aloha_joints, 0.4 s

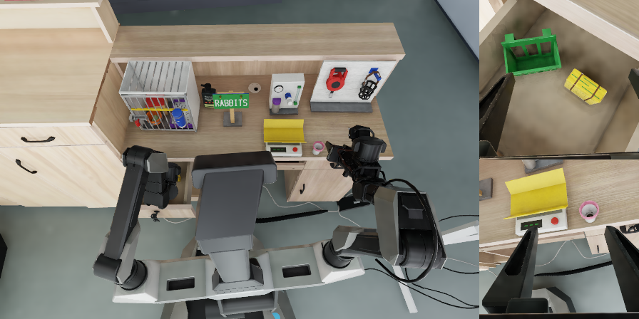R joints -9 70 -18 -27 8 12, 285 -351 269, 84 0 -54, -16 -96 -25, 55. L joints -22 152 -30 -82 40 -33, 373 275 11, 72 37 -59, 48 -88 4, 97. Camera -109 -16 997, 46 -3 -89, -10 -100 -2
[-0.376, 2.645, -0.530, -1.433, 0.694, -0.570, 0.93, -0.152, 1.214, -0.312, -0.463, 0.145, 0.216, 0.52]

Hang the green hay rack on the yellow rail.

[-0.374, 2.700, -0.540, -1.379, 0.735, -0.670, 0.93, -0.152, 1.214, -0.312, -0.463, 0.145, 0.216, 0.52]
